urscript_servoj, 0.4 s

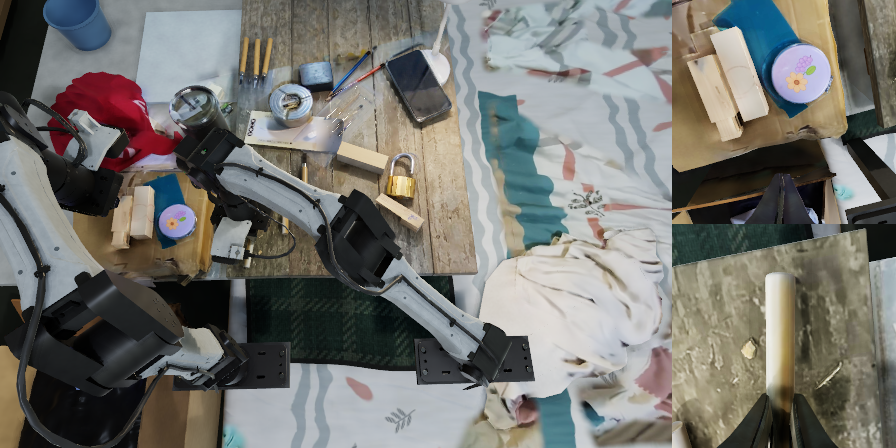R joints 55 153 145 -90 -12 -115, 241 191 32, -24 1 -97, 17 98 -3, 11. L joints 36 91 91 -85 7 51, 249 376 205, 15 -6 -99, -26 -96 1, 0. Camera -14 23 824, 33 0 -95, -2 -100 -1
servoj([0.9625, 2.6674, 2.5350, -1.5678, -0.2114, -2.0094]) # right
rq_move(225) # right
servoj([0.6319, 1.5942, 1.5923, -1.4793, 0.1306, 0.8934]) # left
rq_move(255) # left

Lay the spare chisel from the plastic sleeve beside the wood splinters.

servoj([0.9649, 2.6780, 2.5107, -1.5335, -0.2338, -2.0225]) # right
rq_move(237) # right
